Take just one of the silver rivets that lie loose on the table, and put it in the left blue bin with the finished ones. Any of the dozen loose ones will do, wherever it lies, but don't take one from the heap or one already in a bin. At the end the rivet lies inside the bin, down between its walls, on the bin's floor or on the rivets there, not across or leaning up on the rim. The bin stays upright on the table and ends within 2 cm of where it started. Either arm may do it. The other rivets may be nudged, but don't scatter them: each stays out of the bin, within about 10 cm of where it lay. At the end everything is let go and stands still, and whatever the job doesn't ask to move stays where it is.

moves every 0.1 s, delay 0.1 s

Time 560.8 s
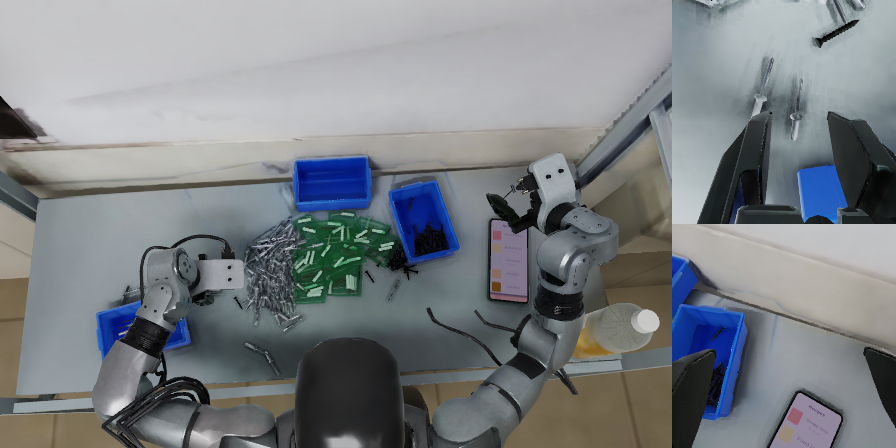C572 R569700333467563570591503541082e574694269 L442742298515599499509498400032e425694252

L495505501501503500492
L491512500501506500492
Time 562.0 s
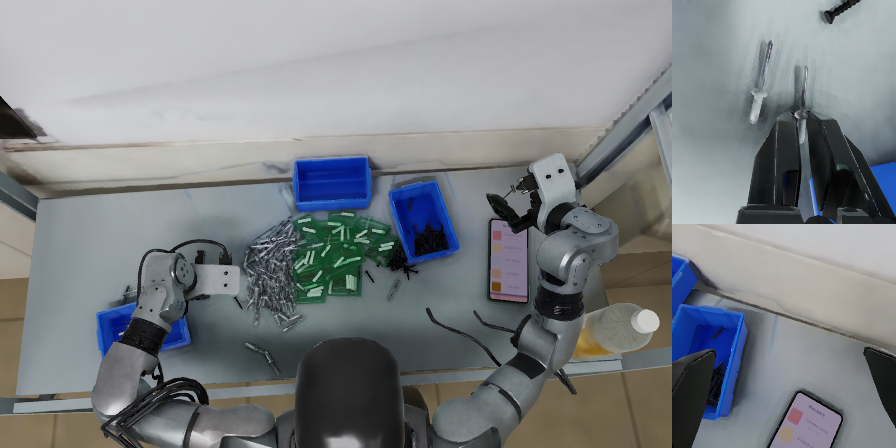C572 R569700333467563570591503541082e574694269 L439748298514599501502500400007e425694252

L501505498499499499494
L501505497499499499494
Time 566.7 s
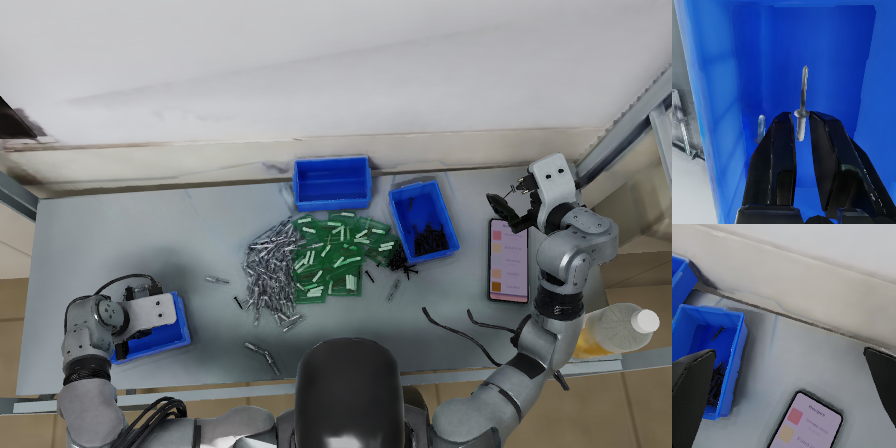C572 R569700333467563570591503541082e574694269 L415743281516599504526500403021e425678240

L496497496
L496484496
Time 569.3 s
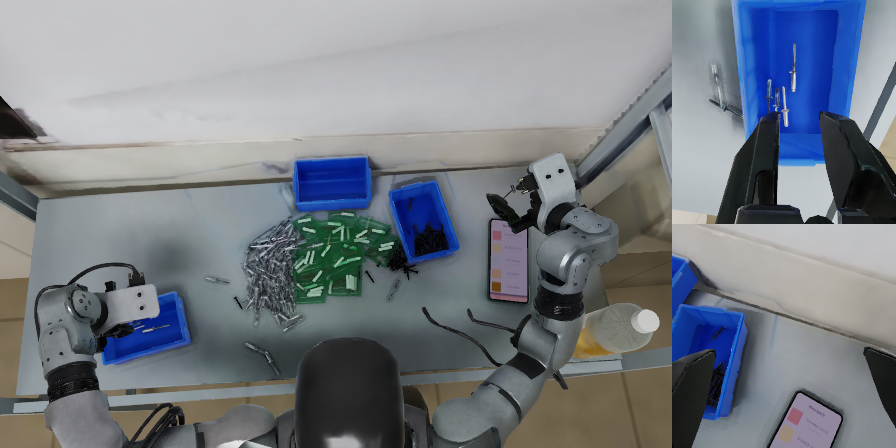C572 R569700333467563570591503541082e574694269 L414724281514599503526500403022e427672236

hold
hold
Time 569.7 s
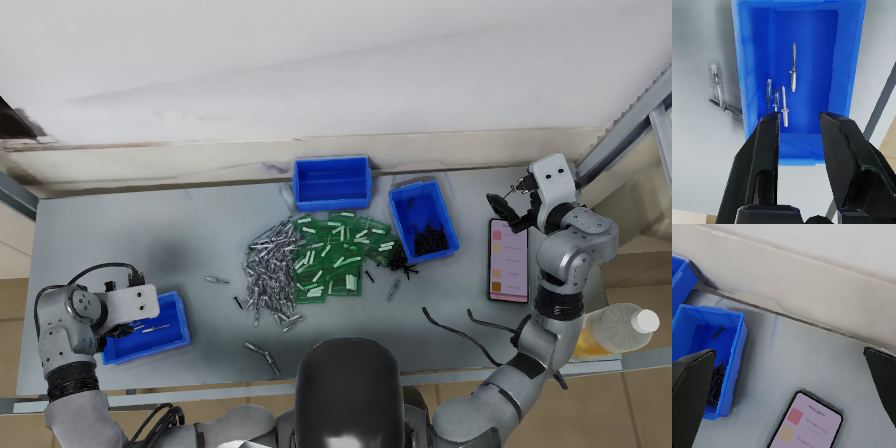C572 R569700333467563570591503541082e574694269 L414724281514599503526500403022e427672236

done
